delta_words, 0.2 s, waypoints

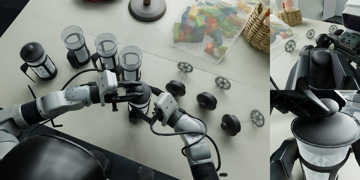R 14 572 220, -78 14 62, 62 1 78, 69. L 12 523 225, 98 9 18, 18 -1 -98, 26. Camera 686, 0 92 39, 100 0 0

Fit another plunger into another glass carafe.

R right 0 tipaway 0 close 15 L right 1 down 3 near 4 cw 1 close 26
